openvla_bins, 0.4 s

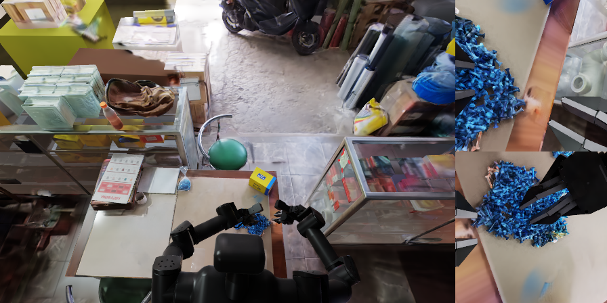R 283 387 1431, -50 33 80, 34 -77 54, 23. L 164 409 1480, 55 31 78, 32 78 -54, 24. Camera 1476, 1 -57 -82

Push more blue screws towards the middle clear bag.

128 128 128 128 128 128 55 86 130 127 128 128 128 56
